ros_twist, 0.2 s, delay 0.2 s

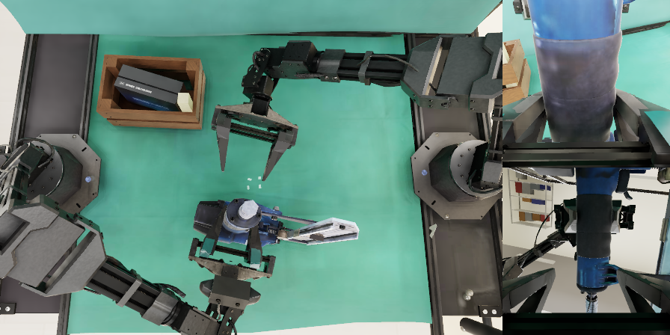R -20 27 207, -97 23 -8, -22 -97 -12, 68. L -95 38 155, 97 -22 -7, -23 -97 -11, 49. Camera -132 21 781, 20 -1 -98, -1 -100 1

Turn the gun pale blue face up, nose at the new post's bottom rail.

right_twist: {linear: {x: -0.028, y: 0.007, z: -0.003}, angular: {x: 0.00, y: 0.00, z: 0.00}}
right_gripper: {position: 0.069}
left_twist: {linear: {x: -0.004, y: 0.003, z: 0.011}, angular: {x: 0.00, y: -0.04, z: -0.02}}
left_gripper: {position: 0.007}
